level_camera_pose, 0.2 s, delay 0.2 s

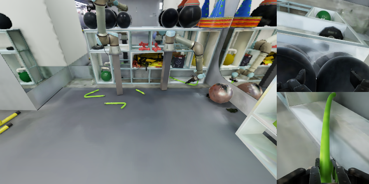R 857 951 1796, -57 67 47, 58 -6 81, 24. L -591 -75 1835, -9 87 48, -99 -1 -17, 88. Camera 971, 0 54 84, 100 1 0
R714738699443567547558494581024 L352481709491587548401499483088

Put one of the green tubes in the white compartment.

R714738699443567547559494581064
